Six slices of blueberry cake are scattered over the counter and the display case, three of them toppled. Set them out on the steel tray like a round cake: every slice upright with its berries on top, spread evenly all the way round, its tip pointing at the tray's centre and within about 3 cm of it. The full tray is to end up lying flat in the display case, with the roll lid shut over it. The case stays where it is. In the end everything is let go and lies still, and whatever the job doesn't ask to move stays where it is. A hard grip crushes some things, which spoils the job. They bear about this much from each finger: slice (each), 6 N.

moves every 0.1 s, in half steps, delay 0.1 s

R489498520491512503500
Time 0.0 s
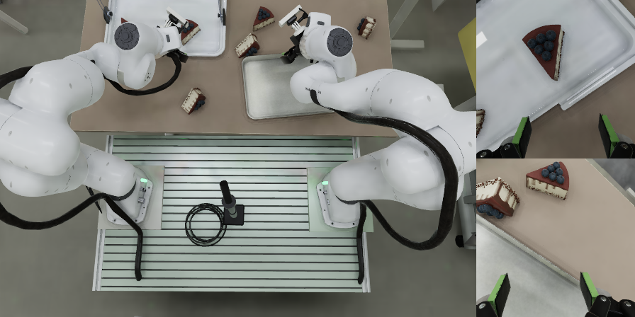C577 R550762410481586548576482563087e598652290 L444770412518589542584509446087e395652297

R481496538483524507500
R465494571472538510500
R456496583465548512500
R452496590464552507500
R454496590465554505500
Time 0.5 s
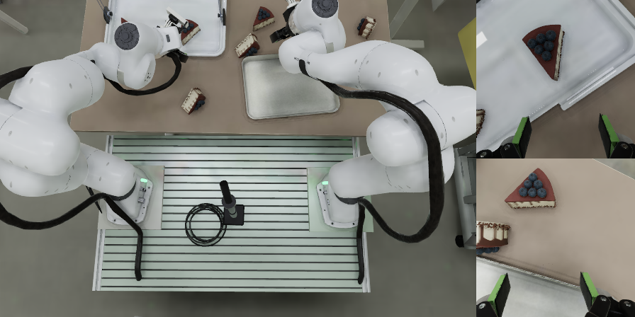C577 R543761424486594533593501536087e592653305 L444770412518589542584509446087e395652297

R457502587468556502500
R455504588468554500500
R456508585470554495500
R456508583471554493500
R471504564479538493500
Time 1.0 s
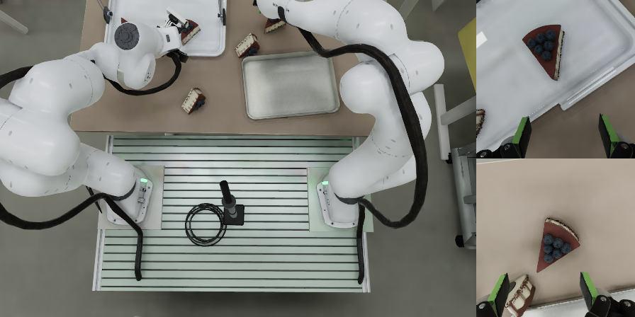C577 R532764446496600508598505483087e584665335 L444770412518589542584509446087e395652297

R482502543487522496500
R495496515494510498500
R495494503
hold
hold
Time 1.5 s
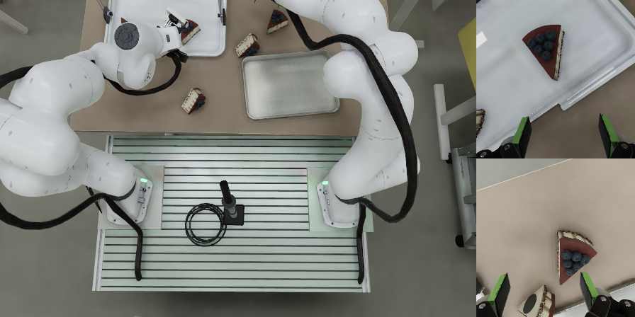C577 R528764453499600500595501468087e579675347 L444770412518589542584509446087e395652297

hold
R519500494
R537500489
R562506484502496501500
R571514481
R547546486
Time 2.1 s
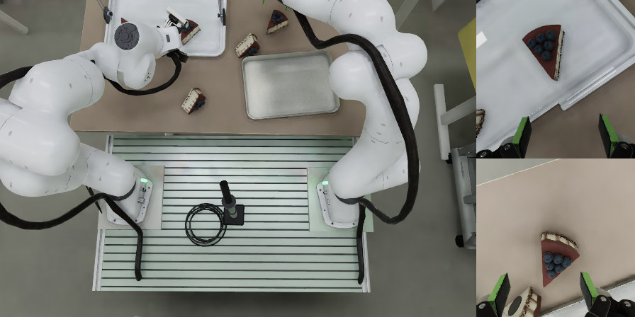C577 R538765451500600500595500469087e582672344 L444770412518589542584509446087e395652297

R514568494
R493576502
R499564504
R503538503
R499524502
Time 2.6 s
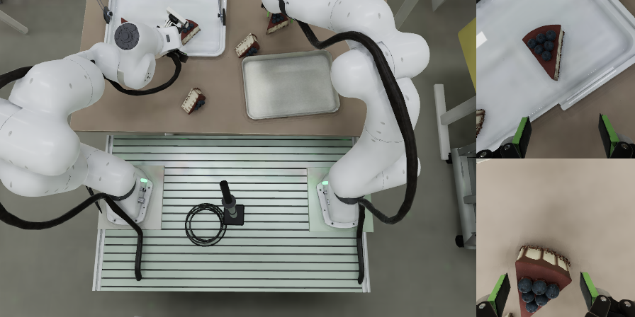C577 R542781449499600500595501470087e583673345 L444770412518589542584509446087e395652297

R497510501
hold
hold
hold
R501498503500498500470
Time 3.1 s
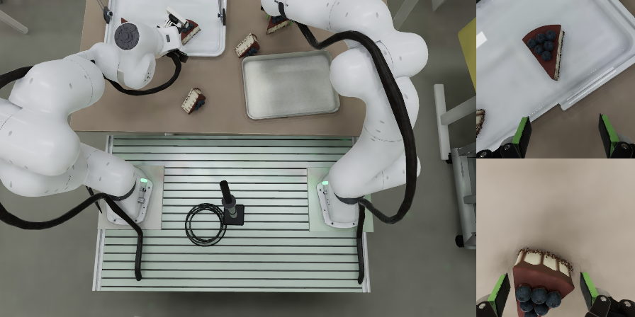C577 R541783449499600500595501470087e583674346 L444770412518589542584509446087e395652297

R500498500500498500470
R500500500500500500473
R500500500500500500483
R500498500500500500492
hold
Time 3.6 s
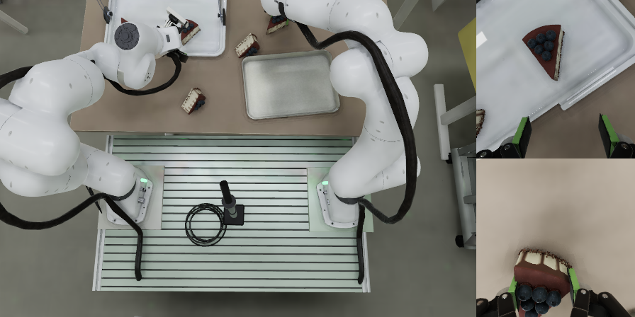C577 R542783450499600500595501470058e583673346 L444770412518589542584509446087e395652297

R500478500
R500458500
R500426500
R499412497
R499430497
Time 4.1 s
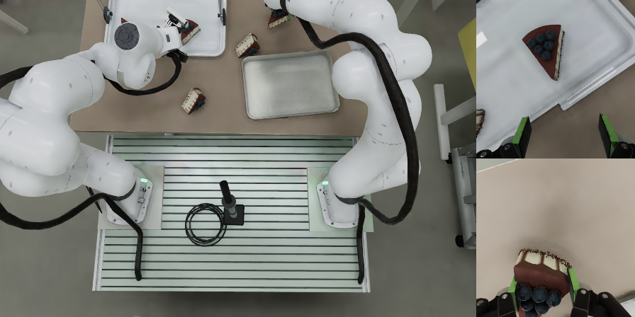C577 R542772450500600501595501470058e583671343 L444770412518589542584509446087e395652297

R499458497
R497490501
hold
hold
hold
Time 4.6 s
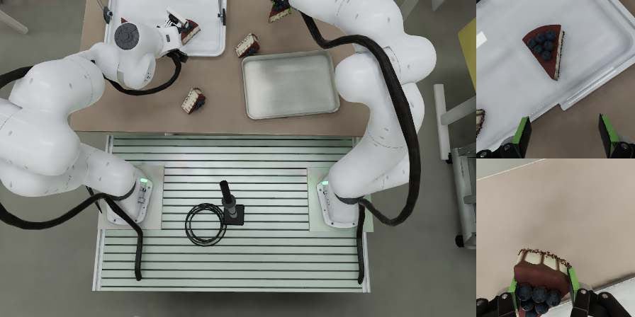C577 R542764449500600500595501470058e584668339 L444770412518589542584509446087e395652297

R509494478500508500500
R521492454500516500500
R539484418500526500500
R547482400502532501500
R550488390502534501500
R547492393502536501500
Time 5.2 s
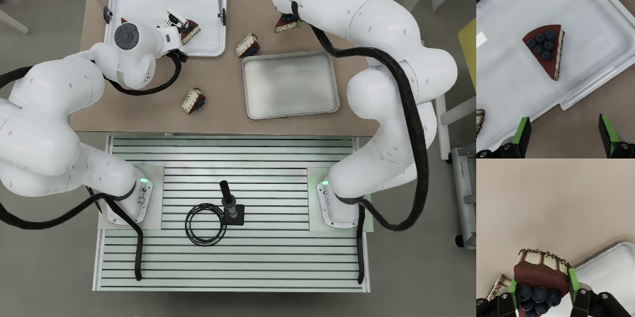C577 R550761432500600500587500450058e588660325 L444770412518589542584509446087e395652297

R548498396502536501500
R548498398502534501500
R549502394502534501500
R548504396502534501500
R548510396502534501500
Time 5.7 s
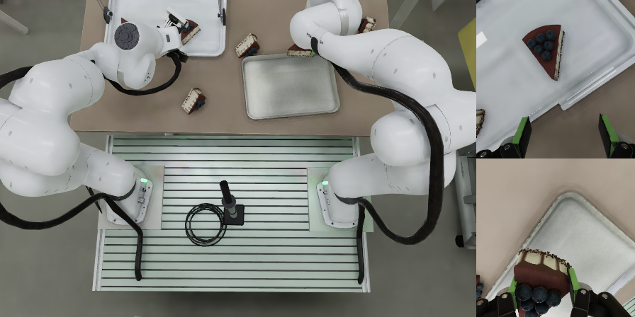C577 R563760404500600500565500424058e596652299 L444770412518589542584509446087e395652297

R548512398502536501500
R534550427502524501500
R520584458502512501500
R505596491500506500500
R501578504
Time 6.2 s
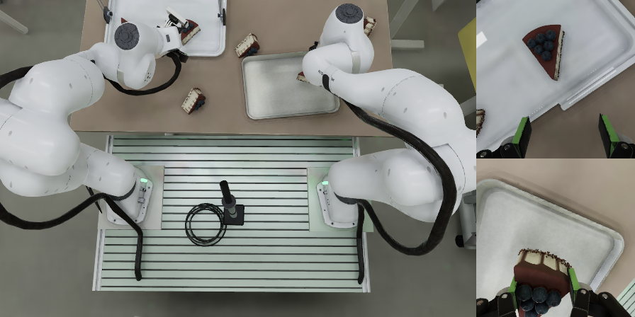C577 R571772385500600500547500412058e599652282 L444770412518589542584509446087e395652297

R498542506
R500528500
R500508500
hold
hold
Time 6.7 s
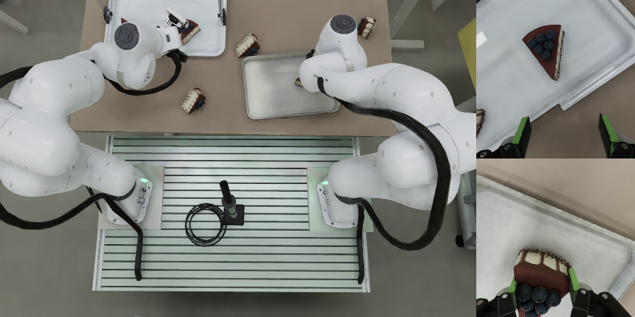C577 R571782385500600500547500412058e597652289 L444770412518589542584509446087e395652297

hold
R500500500500502500516
R500500500500500500516
R500472500500500500513
R502446501500500500505
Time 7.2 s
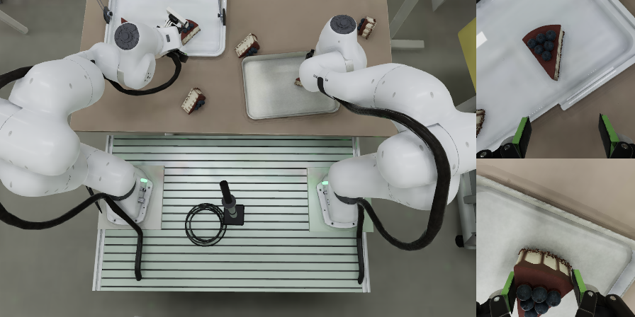C577 R571781385500600500547500412071e597652289 L444770412518589542584509446087e395652297

R488412505
R475400511
R438434535500502500500
R413472554498504499500
R397502565498504499500
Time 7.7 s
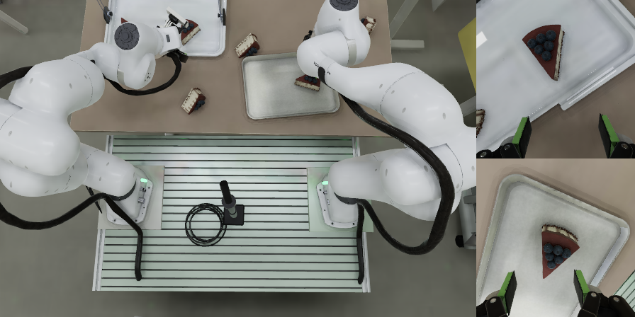C577 R563762391499600501546501411074e598652284 L444770412518589542584509446087e395652297

R404496570498504499500
R410490563500504500500
R407494560499504497500
R404502563499504497500
R405504566499504497500
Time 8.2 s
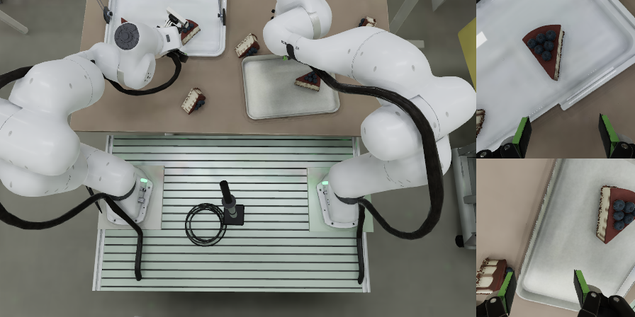C577 R536762408499600501543501410074e589654308 L444770412518589542584509446087e395652297

R410506563500504500500
R413508560501504498500
R438506543
R459504529
R488496511
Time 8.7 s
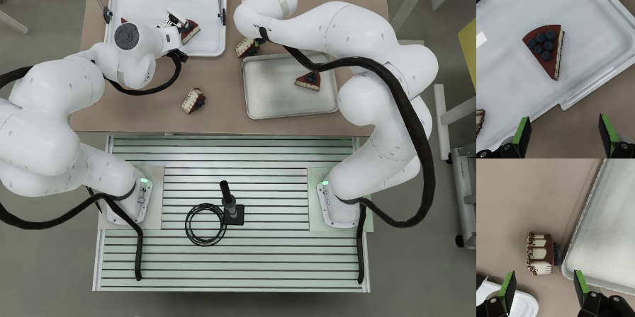C577 R514765422499600500541501409074e581662328 L444770412518589542584509446087e395652297

R499496502
hold
hold
hold
hold
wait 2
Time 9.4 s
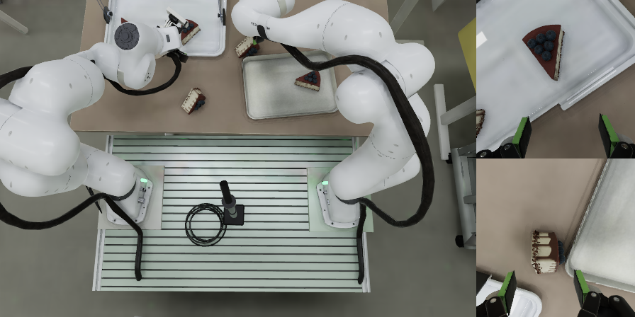C577 R513764423500600501541501409074e580663330 L444770412518589542584509446087e395652297

hold
R499514502500500500513
R499530504500498500513
R495554509500494500511
R494566513500490500500
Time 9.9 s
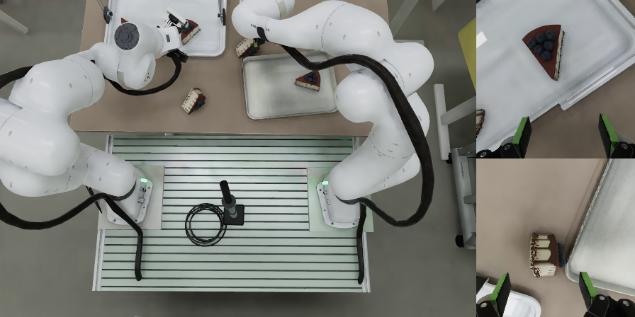C577 R514768423500600500542500409086e580664331 L444770412518589542584509446087e395652297

R486542531499492502500
R476514549
R471484558
R470478555
R469484557
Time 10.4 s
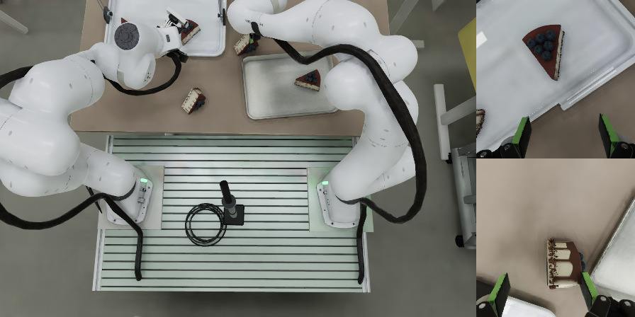C577 R509774433499600500545501411087e576672340 L444770412518589542584509446087e395652297

R470492562
R467502563
R468504561
R485480527500498500500
R503456497
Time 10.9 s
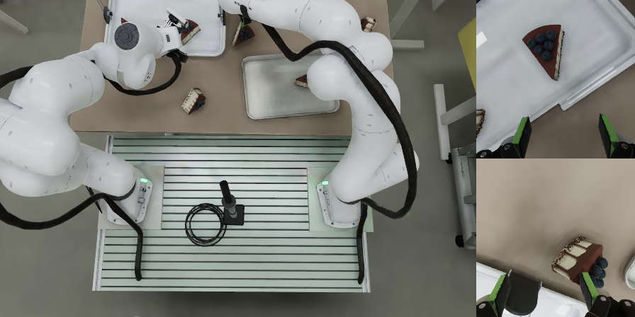C577 R501773447500600500545500411087e570682349 L444770412518589542584509446087e395652297

R521450462500494500500
R527468448500492500500
R522494459
R512498476499496502500
R502498492
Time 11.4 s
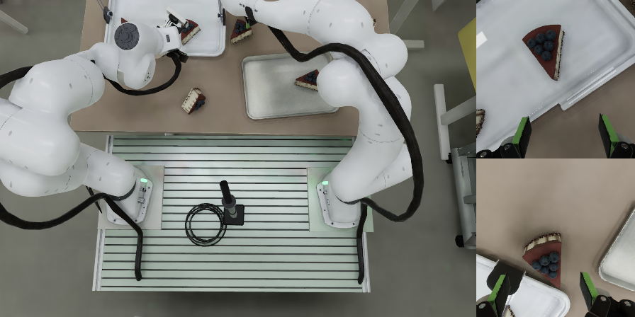C577 R506764439501600501549501413087e574674343 L444770412518589542584509446087e395652297

hold
hold
hold
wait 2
R496518505500502500500
R493534508
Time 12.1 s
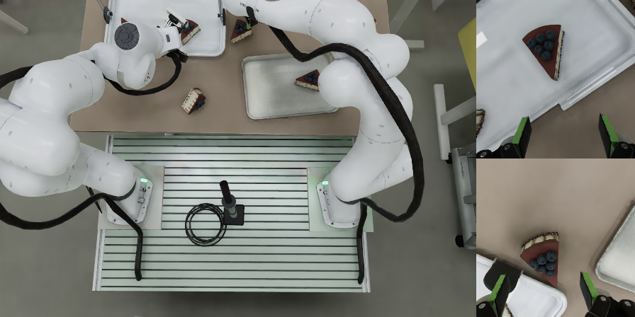C577 R506764438500600500550500413087e574674343 L444770412518589542584509446087e395652297

R491554514502504501500
R493562515
R495560509
R498554506
R499536502
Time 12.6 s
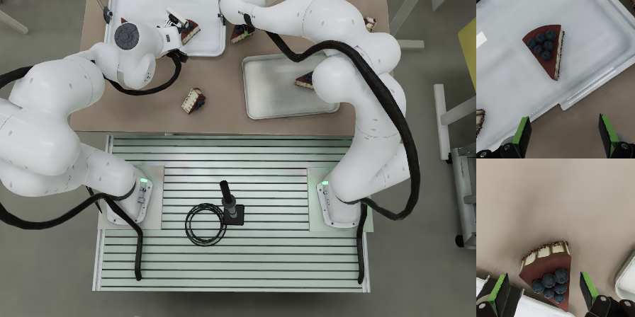C577 R504779440499600500548500412087e572679347 L444770412518589542584509446087e395652297

R502522501
R500508500
hold
hold
hold
hold
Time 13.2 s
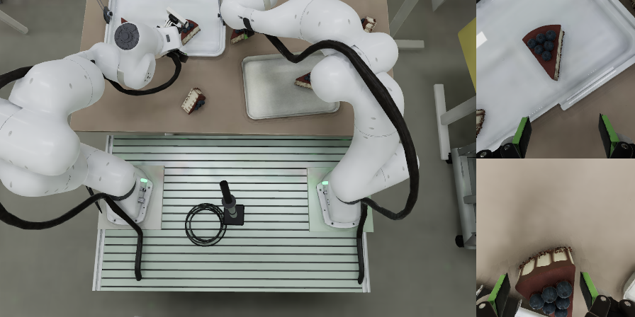C577 R504783440500600500548501412087e571680348 L444770412518589542584509446087e395652297

R501500503500502500470
R502500501500502500470
R500500500500500500473
R498500499500500500483
R500500500500500500492
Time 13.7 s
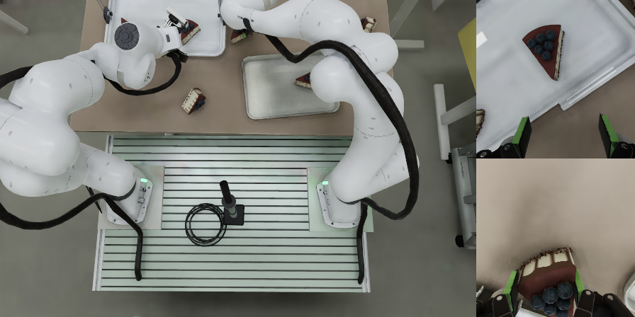C577 R504783441500600501548501412062e571680348 L444770412518589542584509446087e395652297

hold
R500478500
R500458500
R501424498
R501410496
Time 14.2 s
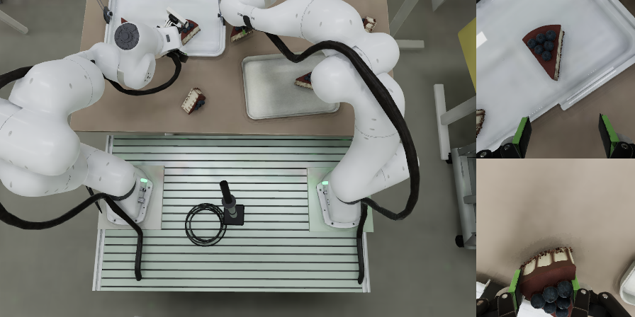C577 R504777441500600501548501412058e572679347 L444770412518589542584509446087e395652297

R501430498
R499458497
R498488499
R498496499
hold
